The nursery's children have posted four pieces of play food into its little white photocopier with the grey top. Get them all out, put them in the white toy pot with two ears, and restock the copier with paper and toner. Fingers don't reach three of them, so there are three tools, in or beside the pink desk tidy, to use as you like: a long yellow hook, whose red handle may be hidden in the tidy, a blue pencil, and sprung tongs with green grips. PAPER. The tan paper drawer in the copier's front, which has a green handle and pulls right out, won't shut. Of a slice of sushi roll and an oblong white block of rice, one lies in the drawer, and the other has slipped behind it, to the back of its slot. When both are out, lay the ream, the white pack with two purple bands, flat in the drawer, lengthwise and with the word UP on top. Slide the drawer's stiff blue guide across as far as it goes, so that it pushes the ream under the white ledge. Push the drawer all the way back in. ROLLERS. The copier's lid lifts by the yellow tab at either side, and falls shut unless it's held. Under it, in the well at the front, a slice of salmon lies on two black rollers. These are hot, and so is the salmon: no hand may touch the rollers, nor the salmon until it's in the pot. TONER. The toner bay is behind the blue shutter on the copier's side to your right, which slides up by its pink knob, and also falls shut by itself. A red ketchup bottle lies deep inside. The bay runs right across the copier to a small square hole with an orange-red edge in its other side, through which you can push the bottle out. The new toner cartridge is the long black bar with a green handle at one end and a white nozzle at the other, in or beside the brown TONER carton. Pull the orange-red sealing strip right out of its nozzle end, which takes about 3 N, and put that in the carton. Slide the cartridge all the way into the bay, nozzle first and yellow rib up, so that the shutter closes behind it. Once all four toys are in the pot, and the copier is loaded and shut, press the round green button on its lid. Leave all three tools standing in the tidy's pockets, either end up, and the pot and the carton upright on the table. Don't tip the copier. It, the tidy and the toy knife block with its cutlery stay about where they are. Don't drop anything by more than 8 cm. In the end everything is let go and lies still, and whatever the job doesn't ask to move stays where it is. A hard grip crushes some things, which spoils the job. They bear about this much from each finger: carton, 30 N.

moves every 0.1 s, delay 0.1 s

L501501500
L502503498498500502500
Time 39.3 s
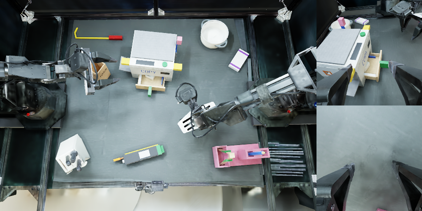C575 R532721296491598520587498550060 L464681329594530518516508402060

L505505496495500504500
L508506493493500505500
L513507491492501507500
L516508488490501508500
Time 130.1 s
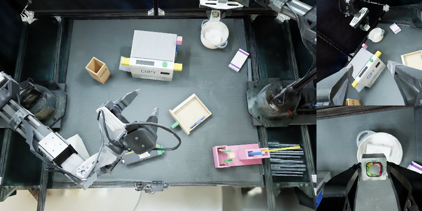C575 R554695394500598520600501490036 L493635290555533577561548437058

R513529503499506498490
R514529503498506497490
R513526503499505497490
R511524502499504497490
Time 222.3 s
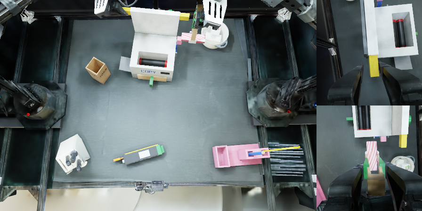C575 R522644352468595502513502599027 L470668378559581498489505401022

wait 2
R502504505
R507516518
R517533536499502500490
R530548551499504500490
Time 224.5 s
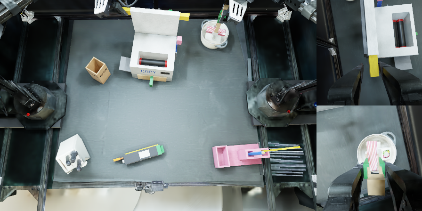C575 R554685386467594507526502597027 L470668378559581498489505401022

hold
R500506500
R500511500
R500514500
R500516500
R500518500
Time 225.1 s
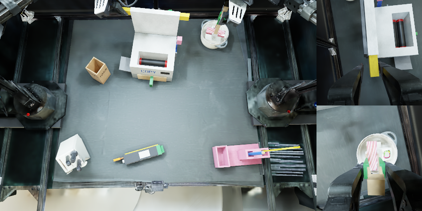C575 R554688386466594508526501597027 L470668378559581498489505401022

R500520500
R499519500
R500517500
R500515500
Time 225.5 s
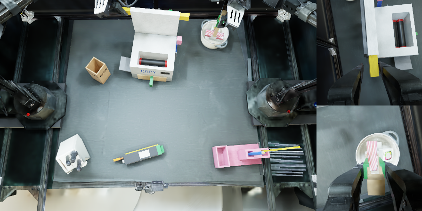C575 R554692386466594508526501597027 L470668378559581498489505401022

R500511500
R500510500
R500510500
R500510500
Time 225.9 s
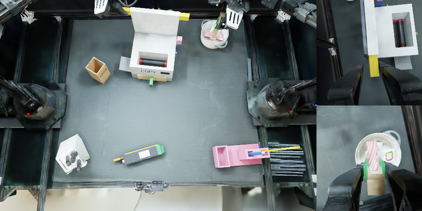C575 R554695386466594508526501597027 L470668378559581498489505401022

R500511500
R500511499
R500510500
R499507499
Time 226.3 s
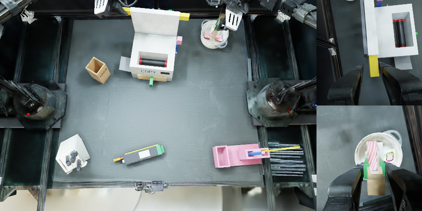C575 R554697386466594508526501597027 L470668378559581498489505401022

R500506500
R500505499
R500505500
R499505499
R500504500
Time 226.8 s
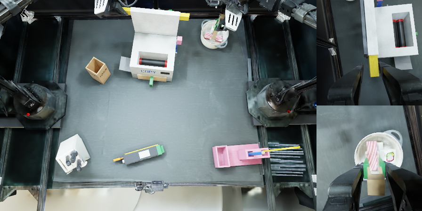C575 R554698386466594508526501597027 L470668378559581498489505401022

hold
hold
hold
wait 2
R499500499500499499514 L499501493507499499500
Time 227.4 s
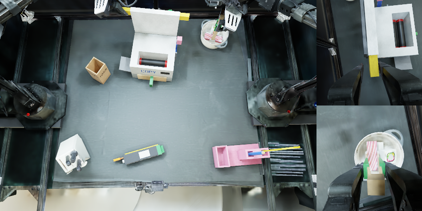C575 R554698386467594507526502597027 L470668378559581498489505401022

L497501487513499498500
L497503479517500498500
R500499501500500500491 L497506476517501498500
R500499501500500500491 L497509476517501499500
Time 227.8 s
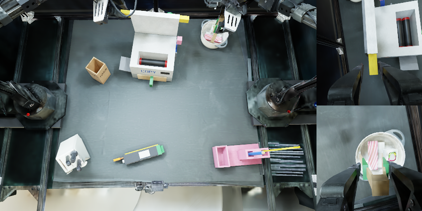C575 R554699385467594507525502597039 L470668375561579512491522403022

R500499501500500500494 L496511478518500499500
R500498502 L496512478518500499500
R501499502 L496514479518501499500
R500494502 L496515480518501499500
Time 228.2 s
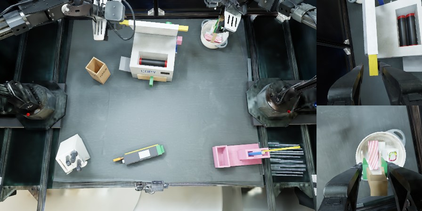C575 R554699385467594507525502597034 L469670367562573529492542410022

R500489501 L497515481519501499500
R500486501 L497516482519502500500
R500484501 L498518483519503501500
R500481502501501501495 L497517485520503501500
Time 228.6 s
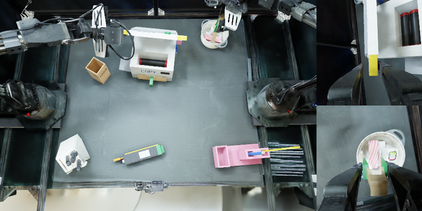C575 R554697385468595505524503597034 L468673361564563544496560420022

R500480502502501501505 L497518485520503502500
R500480501 L498518485521504502500
R500480501 L497519486522504502500
R500481501 L498520488522503502500
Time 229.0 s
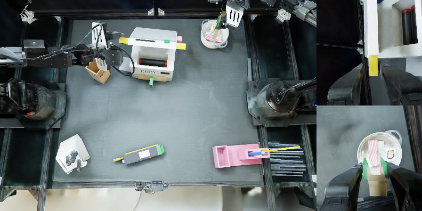C575 R554692385468595506524502597032 L468677356565552555498574433022

R501481502 L498522488522503502500
R500485501 L498522489523502502500
R500490501 L497522490522502501500
R501493501 L497522490522501500500
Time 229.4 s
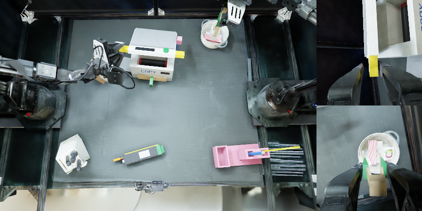C575 R554688385468595506524502597032 L468683352566537565498588452022

R500494501 L497522491522501500500
R500494501 L497521492521502500500
R500493502 L497520493520502500500
R501496501 L497516494516501500500
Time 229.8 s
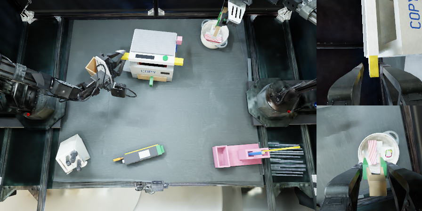C575 R554687385468594506524502597032 L467690350566521572499596473022

R500498501 L497514495513501500500
L497512496511502500500
L497511496510502500500
L497511497510502500500
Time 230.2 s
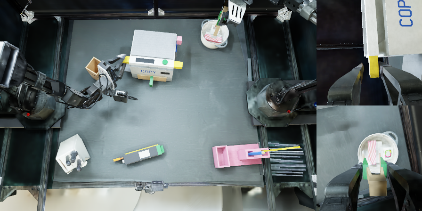C575 R554687385467594507524501597032 L467694350566510575499599487022

L497510496510502499500
L497510496510502499500
L498509496509502500500
L499505495506502500500
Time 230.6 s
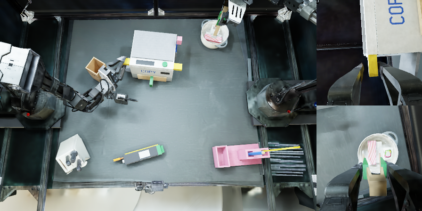C575 R554687385467594507525501597032 L467698350566502575500600497022

L499503496503502500500
L499501496502502499512
L499501497501502499512
L499501497501502500507
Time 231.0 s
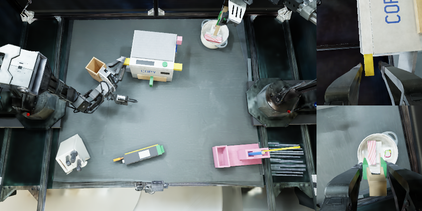C575 R554687385467594507525501597032 L467699349566500575500600500030

L500501496
L499501497
L499501498
L488500488
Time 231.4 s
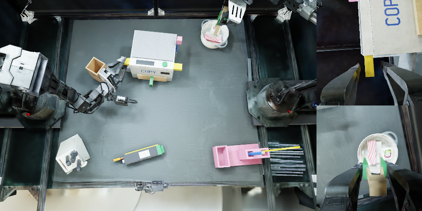C575 R554687385467594507525501597032 L467698349567499574500600501033

L477500479499500501500
L472499471
L484490468496501503500
L497481469493502507500
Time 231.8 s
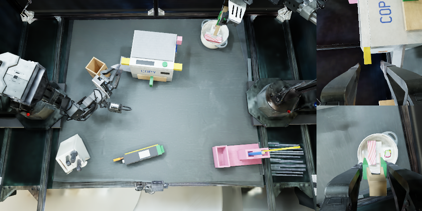C575 R554687385467594507525501597032 L461698340568501574499600500033

L505478470491502508500
L509478470490502508500
L512477467489503508500
L512478466489503508500
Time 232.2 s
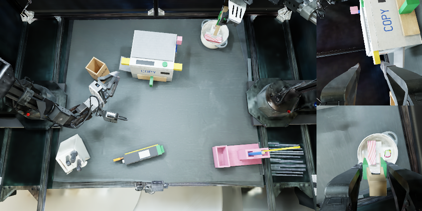C575 R554687385467594507525501597032 L462691330569514571488599492033

L513476465489504507500
L513476464489504507500
L513475464489504507500
L514474463489504507500
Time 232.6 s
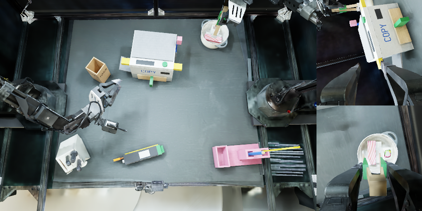C575 R554687385467594507525501597032 L465684318569529566476596482033

L515474463489504507500
L514473463489504507500
L515472462489505507495
L514471462488505507495
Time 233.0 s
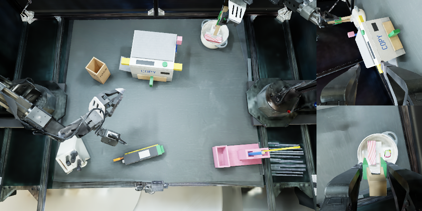C575 R554687385467594507525501597032 L469677307567544560465590474033

L514470462489504507500
L514469462489504506500
L515469461489505506500
L515470461489505507500
